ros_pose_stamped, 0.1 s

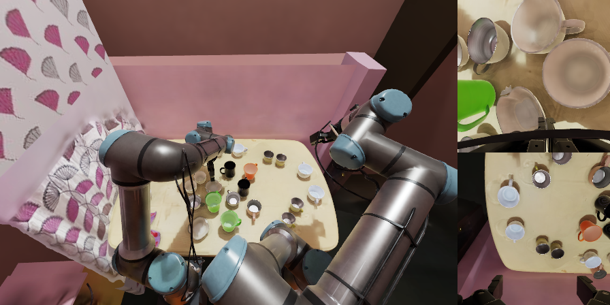R 376 -318 416, 48 1 -88, 0 100 1, 88. L 479 138 40, -49 -10 -87, 85 18 -50, 5. Camera -129 47 932, 67 0 -74, -1 -100 -1
right_pose: {position: {x: 0.3763, y: -0.3180, z: 0.4161}, orientation: {x: 0.002, y: 0.968, z: 0.005, w: 0.250}}
right_gripper: {position: 0.0875}
left_pose: {position: {x: 0.4790, y: 0.1375, z: 0.0402}, orientation: {x: -0.607, y: -0.752, z: 0.199, w: 0.163}}
left_gripper: {position: 0.0045}

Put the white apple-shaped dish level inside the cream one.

right_gripper: {position: 0.0876}
left_pose: {position: {x: 0.4915, y: 0.1376, z: 0.0566}, orientation: {x: -0.607, y: -0.752, z: 0.199, w: 0.163}}
left_gripper: {position: 0.0000}
